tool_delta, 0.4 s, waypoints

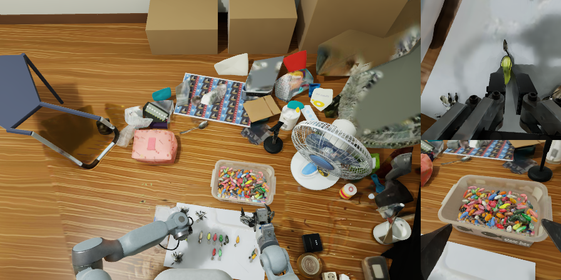R 159 1326 356, -15 56 82, 99 3 15, 101. L -161 1542 261, 0 100 -1, 92 0 40, 9. Camera 1560, -2 89 46, 100 2 0

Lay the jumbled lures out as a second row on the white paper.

L502502487499500500497
